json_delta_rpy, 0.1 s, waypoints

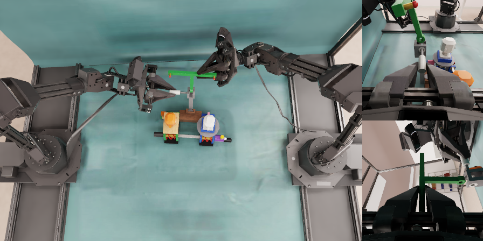R 213 -48 269, -40 91 13, -28 1 -96, 9. L 190 38 179, -8 -97 -23, -100 7 4, 12. Camera -159 -6 1039, 28 2 -96, 1 -100 -1

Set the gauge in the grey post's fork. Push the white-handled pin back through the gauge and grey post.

{"right": {"position": {"x": -1.8, "y": 1.4, "z": -0.9}, "rotation": {"roll": -0.4, "pitch": 0.1, "yaw": 0.3}, "grip": 0.00}, "left": {"position": {"x": 0.6, "y": 1.5, "z": 2.0}, "rotation": {"roll": 0.0, "pitch": 0.2, "yaw": 0.6}, "grip": 0.00}}
